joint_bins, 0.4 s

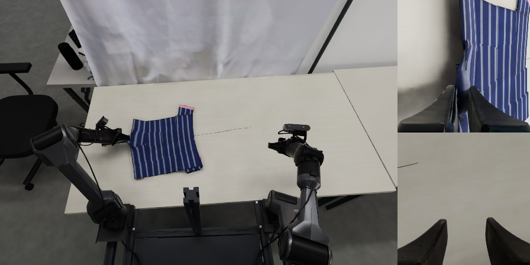R joints -19 45 -32 9 45 -13, 208 -358 176, 59 -11 -80, -19 -98 -1, 36. L joints 31 119 -57 -55 61 65, 338 319 56, 25 -70 -67, 0 -70 72, 11. Camera -175 -18 939, 51 0 -86, -4 -100 -2

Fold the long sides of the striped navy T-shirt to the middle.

128 128 128 128 128 128 82 126 120 130 130 128 121 0
